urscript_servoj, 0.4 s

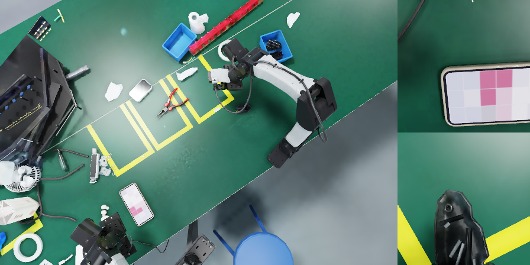R joints -8 104 76 -52 -18 -57, 375 -312 94, 21 28 -94, 77 -64 -1, 23. L joints 8 91 77 -74 -5 -63, 281 365 153, 3 9 -100, 95 -33 0, 97. Camera 240 18 1025, 9 -12 -99, -75 -66 1
servoj([-0.1364, 1.8230, 1.3318, -0.9020, -0.3107, -0.9892]) # right
rq_move(195) # right
servoj([0.1421, 1.5877, 1.3491, -1.2915, -0.0892, -1.0959]) # left
rq_move(3) # left

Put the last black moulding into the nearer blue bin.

servoj([-0.3319, 1.7632, 1.3077, -0.9264, -0.2889, -1.0499]) # right
rq_move(255) # right
rq_move(4) # left
